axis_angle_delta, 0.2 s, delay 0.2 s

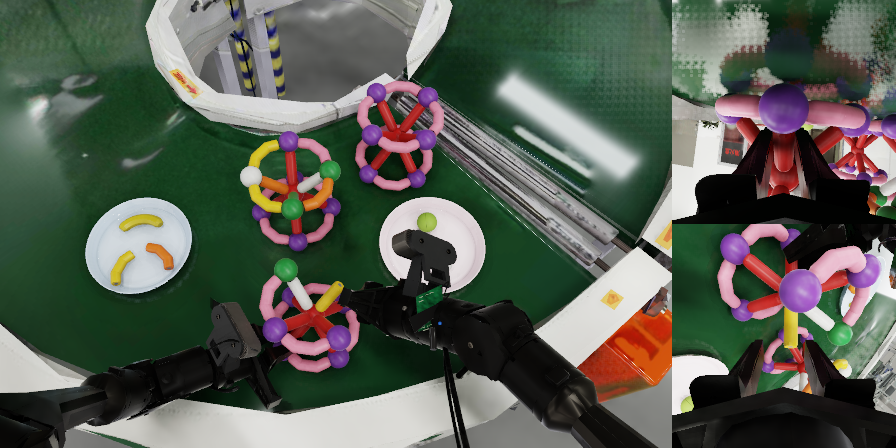R 270 -61 148, 42 52 -74, 9 79 60, 38. L 256 35 42, 39 -81 -43, 88 47 -9, 17. Camera 52 -24 838, 44 -2 -90, -6 -100 -1

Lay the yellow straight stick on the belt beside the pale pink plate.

right position: 0.8 0.2 0.3; rotation: 0.67 -0.38 -0.63 2.5; gripper: 3.6
left position: 0.0 0.0 0.0; gripper: 0.0
